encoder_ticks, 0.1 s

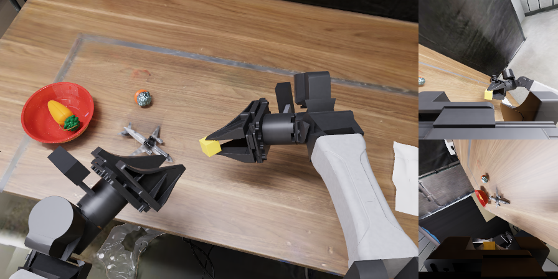R joints 17 137 122 -43 -63 61, 440 58 171, -2 92 -39, -44 -36 -82, 23. L joints -6 78 25 57 21 -38, 373 122 188, 89 -45 6, -40 -70 60, 62. Camera 155 3 751, 45 10 -89, 22 -98 0
2237,3609,3432,1562,1336,2745,23,1974,2933,2331,2694,2283,1615,62

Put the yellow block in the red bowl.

2228,3605,3451,1522,1295,2778,2,1953,2981,2331,2758,2310,1598,62
